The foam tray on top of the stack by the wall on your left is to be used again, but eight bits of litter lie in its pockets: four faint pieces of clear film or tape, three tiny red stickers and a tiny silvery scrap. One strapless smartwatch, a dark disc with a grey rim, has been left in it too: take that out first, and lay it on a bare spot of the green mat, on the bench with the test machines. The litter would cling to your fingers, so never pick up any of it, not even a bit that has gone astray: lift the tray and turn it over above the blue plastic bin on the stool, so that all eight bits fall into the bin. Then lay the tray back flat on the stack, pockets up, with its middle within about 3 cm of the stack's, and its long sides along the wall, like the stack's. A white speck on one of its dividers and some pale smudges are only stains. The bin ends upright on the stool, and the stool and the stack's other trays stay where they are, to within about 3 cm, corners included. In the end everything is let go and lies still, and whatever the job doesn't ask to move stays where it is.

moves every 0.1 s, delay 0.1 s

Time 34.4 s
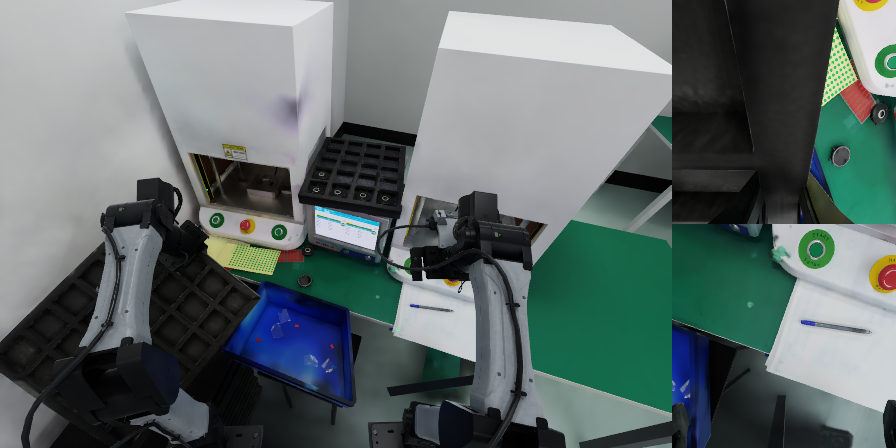C545 R557631341497590544600502502098 L414642359502591540558466574019

L417566502487474511490
L423581497485477515490
L439597491481482514490
L449603489480485514490
L461603485480489509490
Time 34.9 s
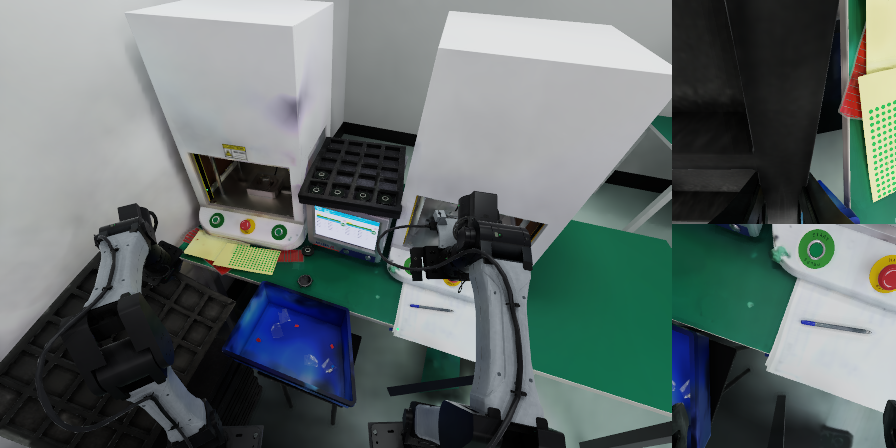C545 R557631341497590544600502502098 L389669361491596527539478589019

L469602482479491504490
L475595480479493497490
L480590478478495491490
L487580477478497485490
L491569479478499481490
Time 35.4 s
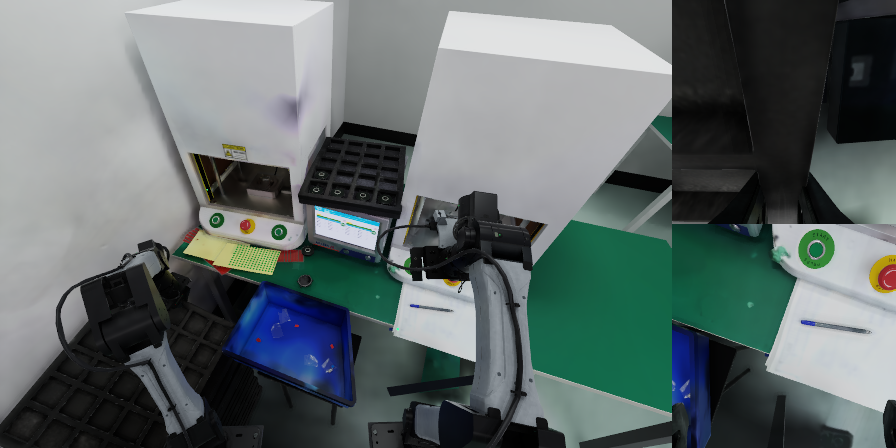C545 R557631341497590544600502502098 L382708360500600509532491594019

L495557481479499479490
L500551478479500477490
L505546474481500479490
L506543472483499482490
L505537472486499488490
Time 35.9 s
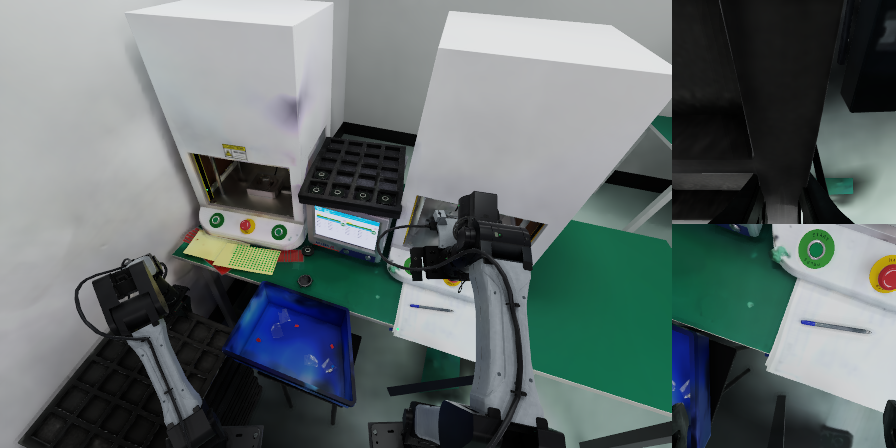C545 R557631341497590544600502502098 L379727361525597496532496595019

L504532474488499493490
L505527476489499496490
L505524478490499497490
L504520480491499498490
L503518480491499499490
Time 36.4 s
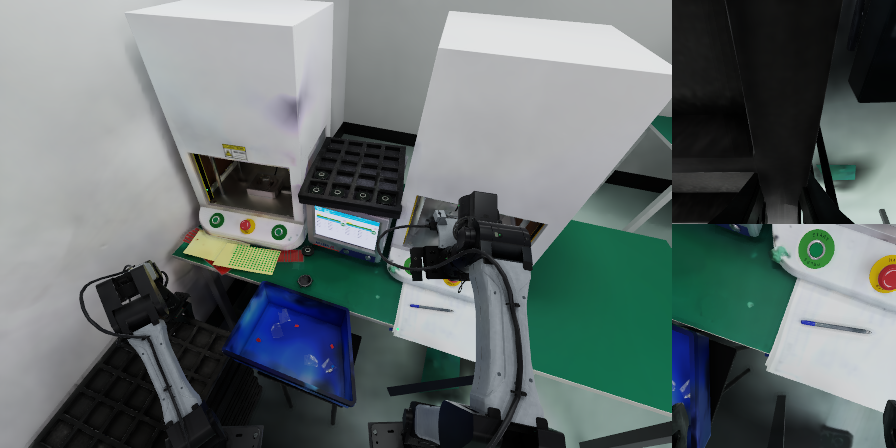C545 R557631341497590544600502502098 L379734359531595492531497595019

L502517481491499499490
L502517481491499499490
L502517481491499499490
L502517481491499499490
L502514482492499499490
L501507485493499500490
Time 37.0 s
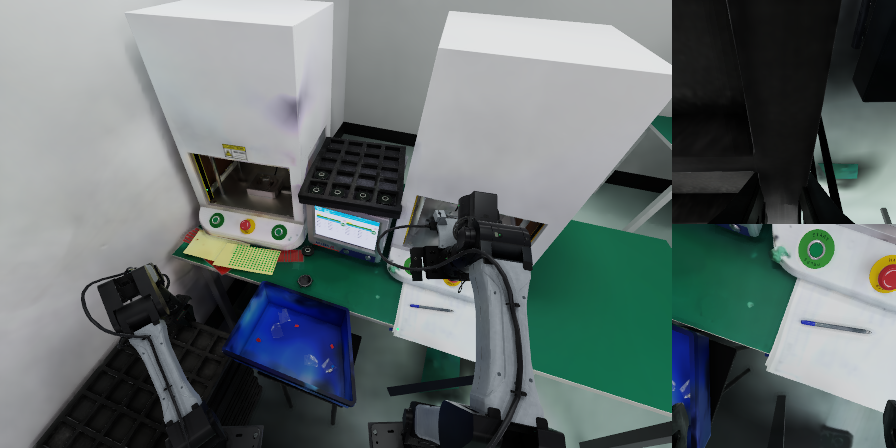C545 R557631341497590544600502502098 L380738358532594490531499595019

L500500489495499500490
L501499490495499500490
L502498491496499500490
L502499491496499499490
L503498492496500499490
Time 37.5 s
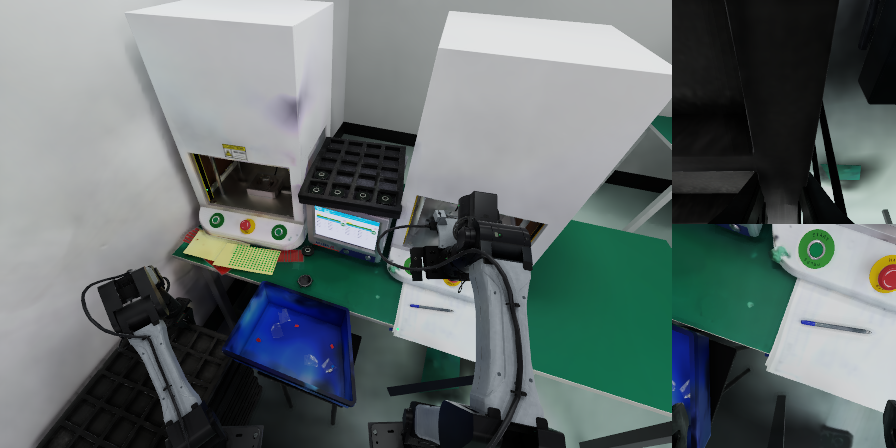C545 R557631341497590544600502502098 L379739356532594489531501595019

L503497495497500499490
L504497497
L504498497
L503498498
L502498499
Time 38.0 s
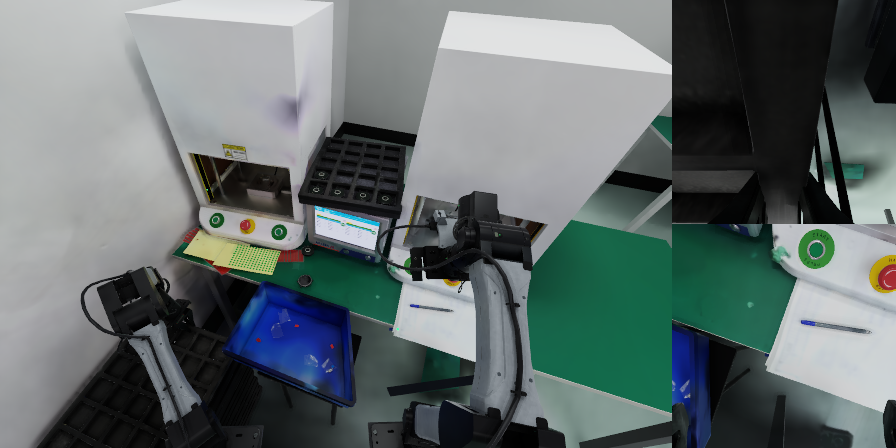C545 R557631341497590544600502502098 L380739355533594487531503595019

L502498499
L502498499
L502498500
L502498500
hold
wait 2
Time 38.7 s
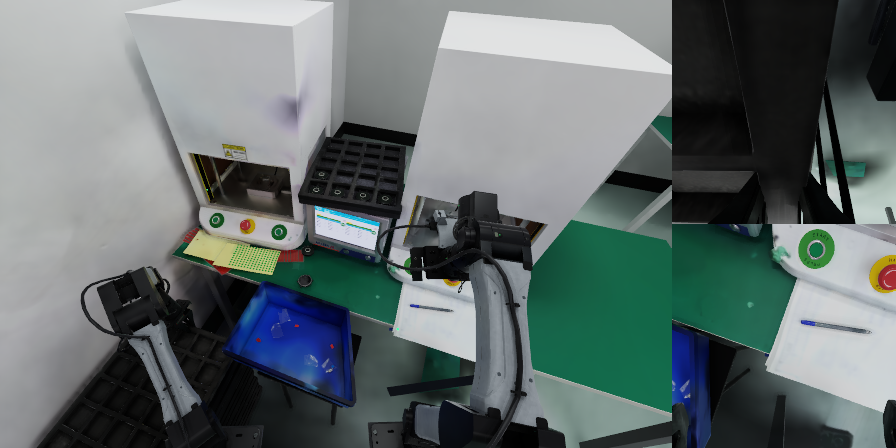C545 R557631341497590544600502502098 L380739354533593485531504595019

L498500502
L498500503
L498500503
L498501503
L498501503
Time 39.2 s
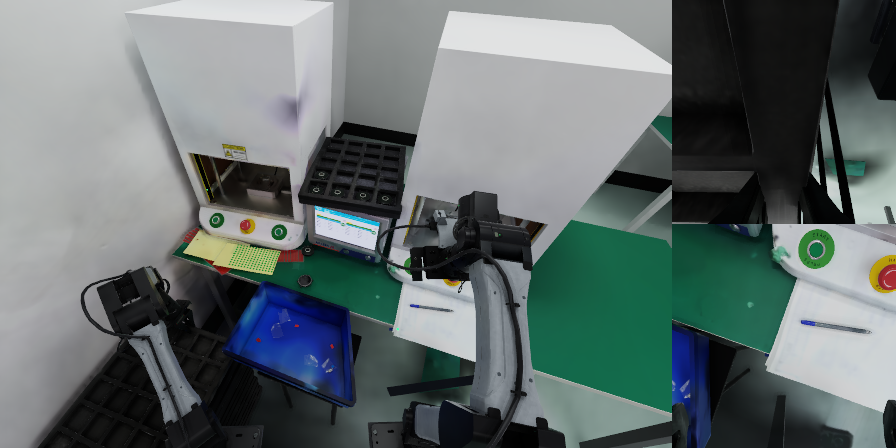C545 R557631341497590544600502502098 L380738354534593485530505595019

L498501502502500501514
L499500500502500501512
L499493500502500501511
L500486502
L499467505504502502500
L499450507506503504500
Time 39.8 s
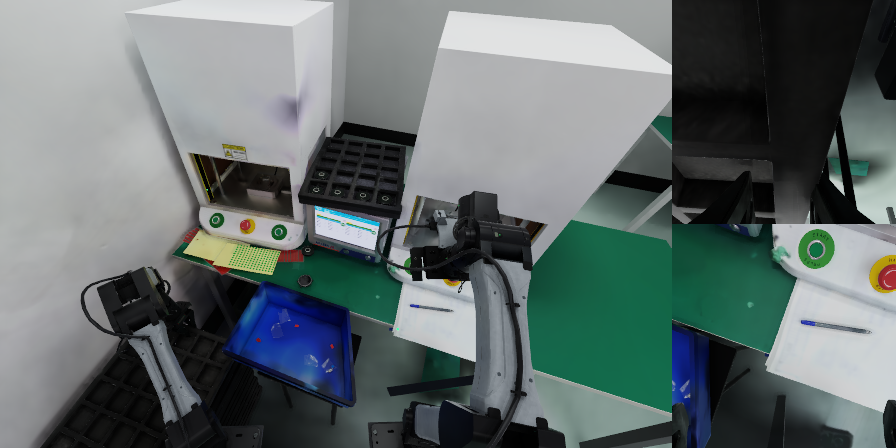C545 R557631341497590544600502502098 L381737352534592482530507595030

L504434506511511511500
L509428504515517518500
L514435505517522521538
L510447512519524523538
L502466515517520519520
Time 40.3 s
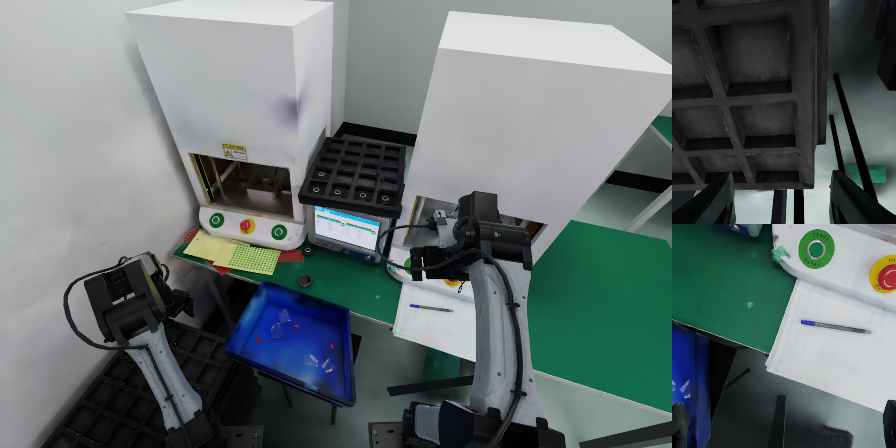C545 R557631341497590544600502502098 L386713349518597486541505591058

L496481513514515515500
L493492513511510510500
L493497513509508507500
L493497514508506505500
L494496514508505504500
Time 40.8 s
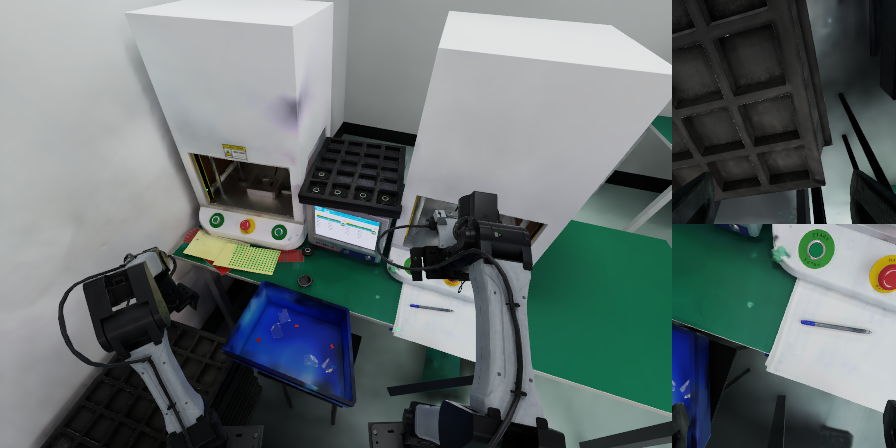C545 R557631341497590544600502502098 L387707349504600492551505586068

L496496513508505503500
L496496513508505503500
L497496512507504502500
L498496510506503501500
L499498507504501500500
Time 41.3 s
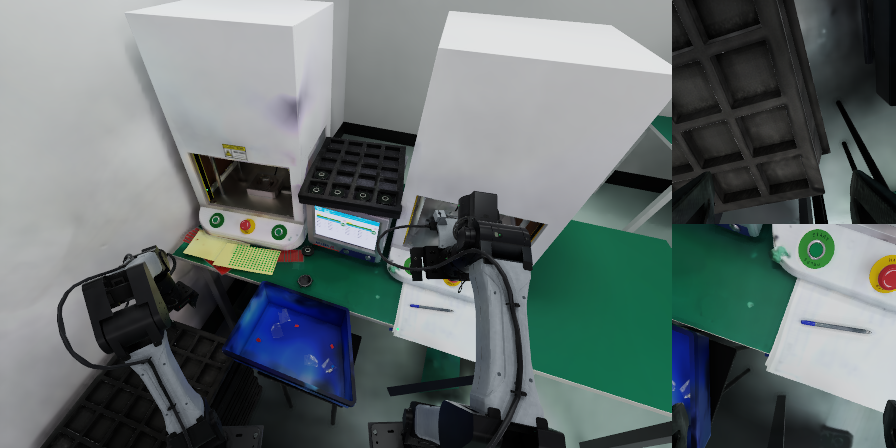C545 R557631341497590544600502502098 L385706352500600497554502584068

L501500504
L502501501
L502501500
L502501499
hold
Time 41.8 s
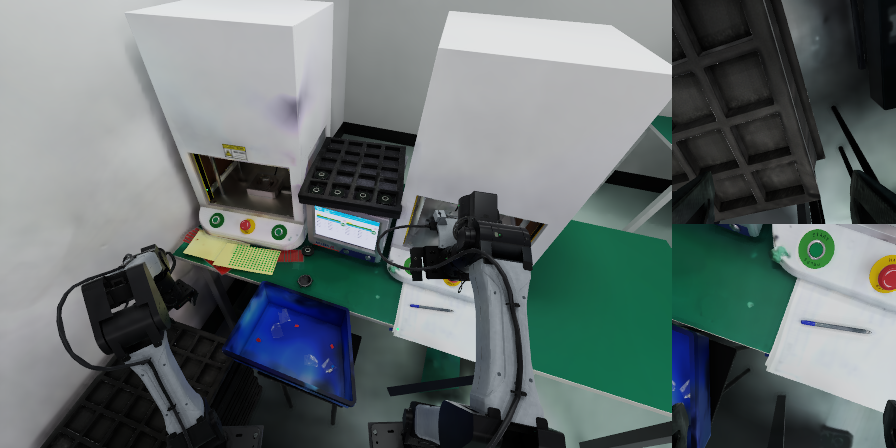C545 R557631341497590544600502502098 L385706353500600499555501584068

hold
hold
hold
hold
hold
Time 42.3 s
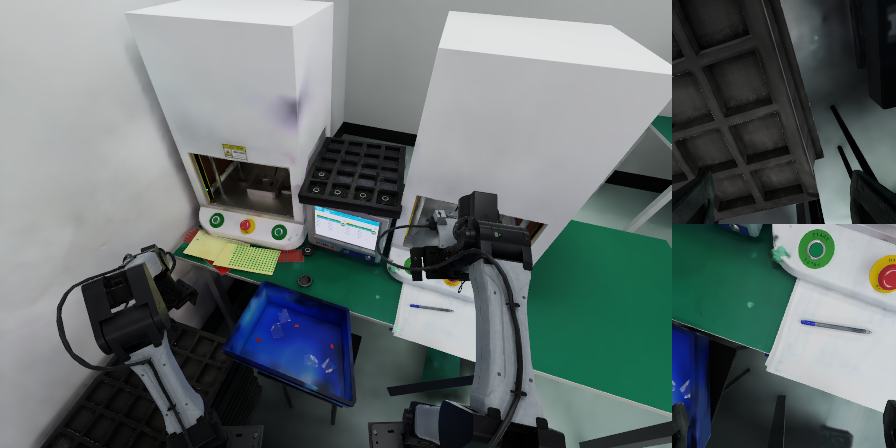C545 R557631341497590544600502502098 L385706353501600499555500584068

hold
hold
hold
hold
hold
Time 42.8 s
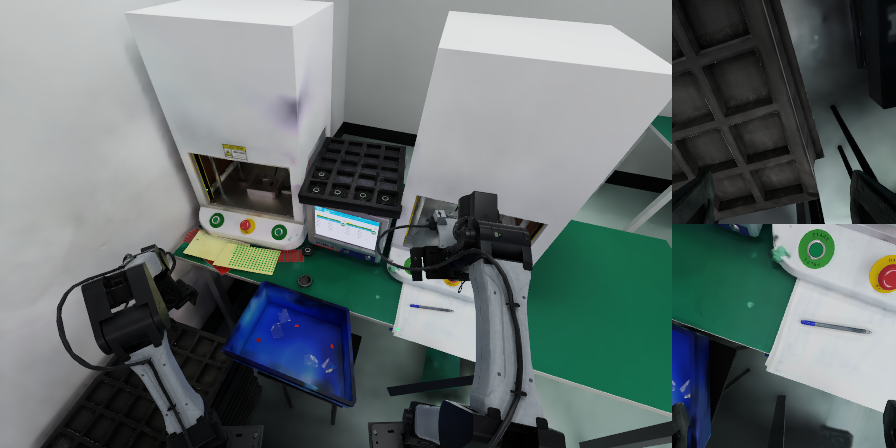C545 R557631341497590544600502502098 L385706353501600499555500584068

hold
hold
hold
hold
hold
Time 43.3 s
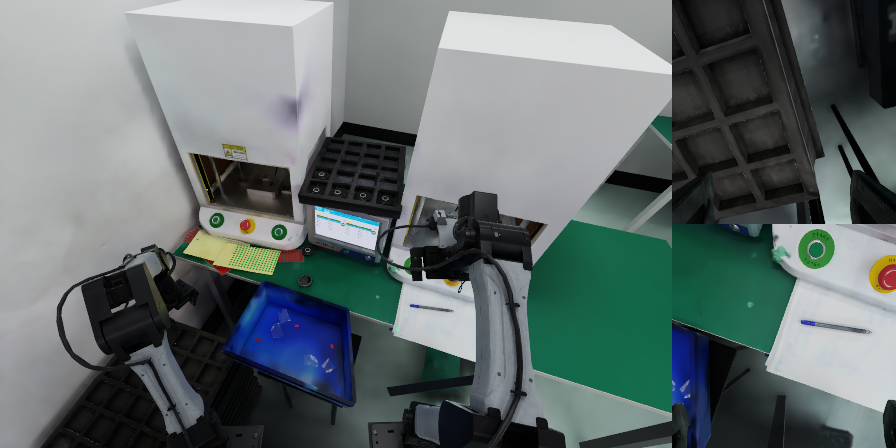C545 R557631341497590544600502502098 L386706353501600499555501584068

done
